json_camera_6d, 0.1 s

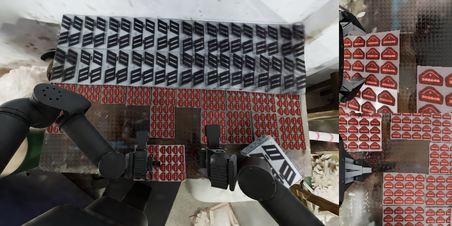R 144 167 645, 0 3 100, 100 -1 0, 0. L -114 244 722, -4 33 94, 100 1 4, 96. Camera 751, 0 -17 -99
{"right": {"position": [0.144, 0.167, 0.645], "rotation": [-0.013, -0.999, 0.033, 1.000, -0.013, -0.002], "gripper": 0.000}, "left": {"position": [-0.114, 0.244, 0.722], "rotation": [-0.004, -0.943, 0.333, 0.999, 0.010, 0.042], "gripper": 0.096}}

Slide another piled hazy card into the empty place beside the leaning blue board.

{"right": {"position": [0.145, 0.167, 0.645], "rotation": [-0.013, -0.999, 0.032, 1.000, -0.013, -0.003], "gripper": 0.000}, "left": {"position": [-0.118, 0.245, 0.724], "rotation": [-0.007, -0.943, 0.334, 0.999, 0.011, 0.052], "gripper": 0.094}}
